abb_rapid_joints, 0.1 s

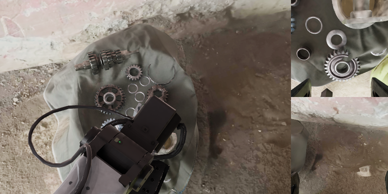R joints -12 77 98 -83 -6 -11, 280 -353 304, 49 0 -87, 1 -100 1, 98. L joints -55 98 65 -54 0 -12, 177 54 52, 3 -6 -100, -68 -73 2, 67. Camera 92 60 764, 29 -10 -95, -33 -95 0
T_ROB_R: MoveAbsJ [-12.0,76.7,98.2,-82.5,-5.9,-11.1], vmax, fine, tool0;
T_ROB_R: g_MoveTo 98.1;
T_ROB_L: MoveAbsJ [-55.3,97.9,65.3,-53.7,0.2,-12.3], vmax, fine, tool0;
T_ROB_L: g_MoveTo 67.0;

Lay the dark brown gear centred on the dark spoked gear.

T_ROB_R: g_MoveTo 98.2;
T_ROB_L: MoveAbsJ [-55.1,100.6,65.6,-51.3,0.5,-13.7], vmax, fine, tool0;
T_ROB_L: g_MoveTo 66.0;
